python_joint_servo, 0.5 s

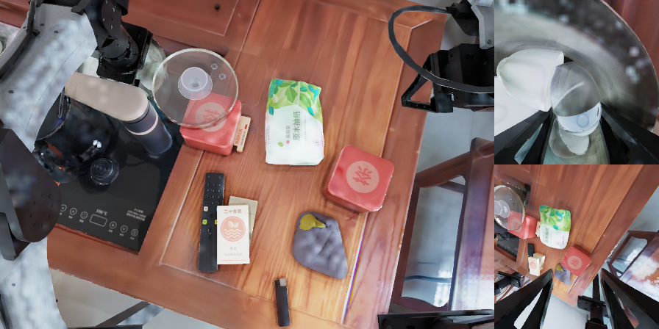R joints 7 101 107 -84 -14 4, 346 -227 229, 17 26 -95, 9 -97 -25, 68. L joints -10 139 119 -56 -4 -82, 523 228 32, 26 2 -97, 92 -30 24, 62. Camera 163 30 626, 25 -3 -97, -4 -100 2
right.servo_j([0.125, 1.758, 1.860, -1.471, -0.238, 0.076])
right.gripper.move(0.068)
left.servo_j([-0.177, 2.424, 2.079, -0.974, -0.071, -1.437])
left.gripper.move(0.062)

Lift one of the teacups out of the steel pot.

left.servo_j([-0.177, 2.429, 2.087, -0.974, -0.069, -1.437])
left.gripper.move(0.046)
